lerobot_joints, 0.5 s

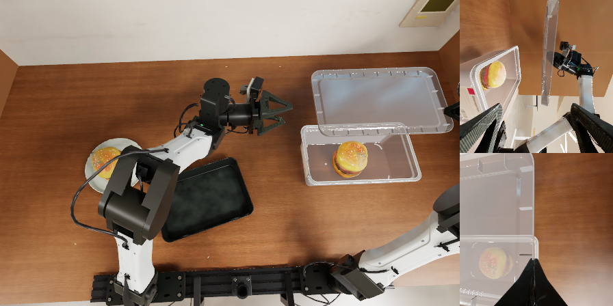R joints -47 121 126 -80 -30 -39, 371 -522 232, 52 18 -84, -1 -98 -21, 1. L joints -28 122 75 39 62 -83, 395 -123 207, -1 -100 -5, 0 -5 100, 73. Camera 67 26 789, 37 -1 -93, -5 -100 -1
{"right_j1.pos": -46.7, "right_j2.pos": 121.3, "right_j3.pos": 126.3, "right_j4.pos": -80.4, "right_j5.pos": -29.6, "right_j6.pos": -39.0, "right_grip.pos": 1, "left_j1.pos": -27.6, "left_j2.pos": 122.4, "left_j3.pos": 75.5, "left_j4.pos": 39.0, "left_j5.pos": 62.5, "left_j6.pos": -82.7, "left_grip.pos": 79}

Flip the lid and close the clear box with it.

{"right_j1.pos": -48.2, "right_j2.pos": 116.8, "right_j3.pos": 110.2, "right_j4.pos": -72.8, "right_j5.pos": -31.0, "right_j6.pos": -40.9, "right_grip.pos": 0, "left_j1.pos": -27.8, "left_j2.pos": 122.8, "left_j3.pos": 76.0, "left_j4.pos": 39.0, "left_j5.pos": 62.5, "left_j6.pos": -82.8, "left_grip.pos": 78}
